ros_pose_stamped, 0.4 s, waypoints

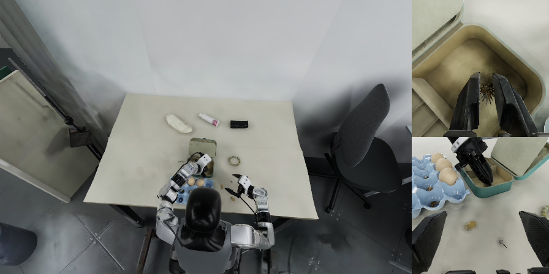R 290 -119 73, 45 84 -31, 88 -47 0, 82. L 387 8 22, 43 -50 -75, -74 -67 2, 14. Camera -145 -5 1119, 56 3 -83, 7 -100 1
right_pose: {position: {x: 0.2896, y: -0.1193, z: 0.0730}, orientation: {x: -0.691, y: -0.418, z: -0.506, w: 0.303}}
right_gripper: {position: 0.0818}
left_pose: {position: {x: 0.3867, y: 0.0080, z: 0.0217}, orientation: {x: 0.856, y: -0.379, z: 0.318, w: 0.150}}
left_gripper: {position: 0.0141}

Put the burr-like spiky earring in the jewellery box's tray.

right_pose: {position: {x: 0.2897, y: -0.1193, z: 0.0731}, orientation: {x: -0.691, y: -0.418, z: -0.506, w: 0.302}}
left_pose: {position: {x: 0.3898, y: 0.0042, z: 0.0283}, orientation: {x: 0.850, y: -0.385, z: 0.325, w: 0.153}}
left_gripper: {position: 0.0080}
